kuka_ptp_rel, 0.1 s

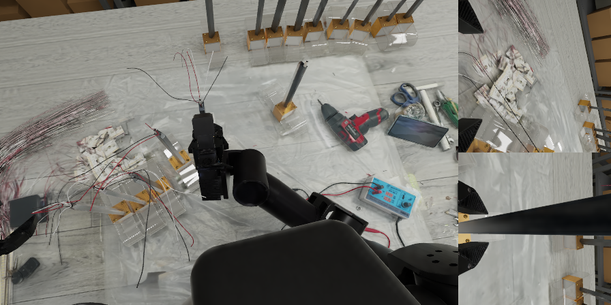R joints -16 -3 47 -113 -58 44 -81, 438 58 133, 74 -1 -67, -3 -100 -1, 37. L joints 18 22 66 -109 -5 26 -95, 270 546 199, 70 -40 -59, -50 -86 -1, 103. Camera 153 32 838, 27 -4 -96, -14 -99 0

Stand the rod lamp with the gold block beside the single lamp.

R: GRIP(37.7)
